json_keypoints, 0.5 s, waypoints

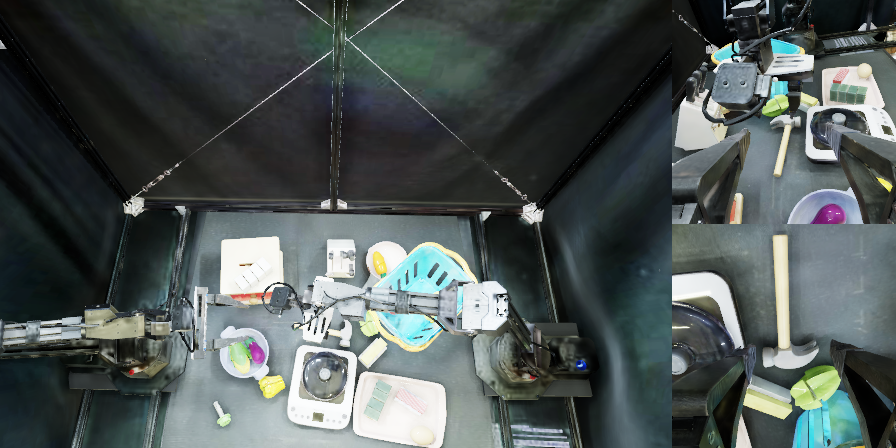R 72 24 100, 2 2 -100, 98 -19 1, 56. L 35 194 217, 7 -98 -16, -99 -5 -11, 59. Camera -217 8 1239, 44 -1 -90, 1 -100 2
{"right": {"points": [69.6, 21.2, 220.0, 34.3, 30.9, 99.5, 108.9, 16.1, 100.5]}, "left": {"points": [26.2, 312.3, 236.3, -4.6, 192.1, 212.3, 74.0, 196.3, 221.3]}}

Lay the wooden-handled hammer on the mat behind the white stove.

{"right": {"points": [66.0, 7.1, 244.4, 30.4, 21.2, 124.0, 107.9, 5.6, 125.2]}, "left": {"points": [26.2, 312.2, 236.8, -4.7, 192.0, 213.1, 73.9, 196.2, 222.0]}}
